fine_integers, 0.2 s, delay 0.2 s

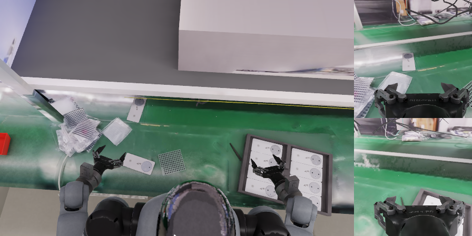R 302 -338 183, 79 23 -57, 26 -97 -3, 102. L 295 330 180, 77 -24 -59, -27 -96 3, 102. Camera 15 35 1279, 38 2 -92, 6 -100 1
30211,-33802,18269,-26413,-3284,-13759,10180,29473,32980,17980,26466,-3397,13431,10180

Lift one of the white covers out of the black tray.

30472,-35640,16806,-26893,-5398,-12465,10180,29641,31244,17264,26300,-5548,12665,9425
